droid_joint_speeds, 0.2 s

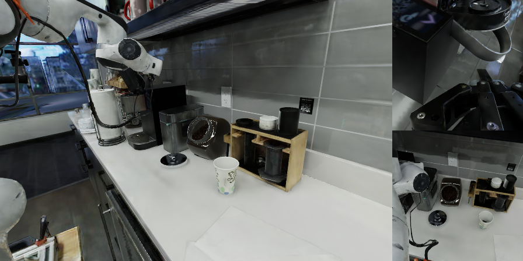R joints 58 7 -19 -101 96 160 -37, 593 509 409, 48 84 -26, -25 42 87, 0. Camera 228 -463 445, 51 79 -34, 83 -56 -6

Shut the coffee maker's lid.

[0.01, -0.01, -0.01, -0.01, -0.01, 0.00, 0.01, 1.00]
